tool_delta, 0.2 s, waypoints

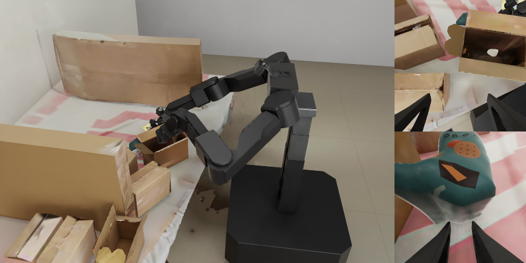R -250 1193 1633, -53 56 -63, -76 1 65, 29. L -138 951 1344, -40 85 35, 66 0 75, 78. Camera 1220, 0 56 83, 100 0 0

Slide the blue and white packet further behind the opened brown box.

R511509505497500499501 L500500500500500500502
